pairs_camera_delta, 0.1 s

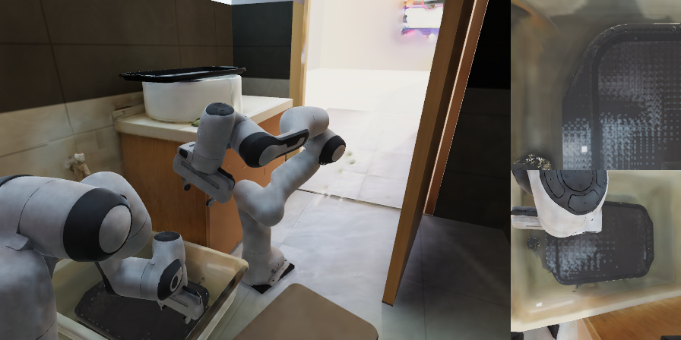R -171 74 894, -30 81 51, -81 -50 32, 78. L -248 443 925, -2 93 37, -88 -19 43, 76. Camera 864, 0 -93 -38

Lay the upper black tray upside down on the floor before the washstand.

R: position x=+0 y=+0 z=+0 | L: position x=+1 y=-2 z=+0 rotation rx=+0.1 ry=-0.6 rz=-1.5 grip=+2
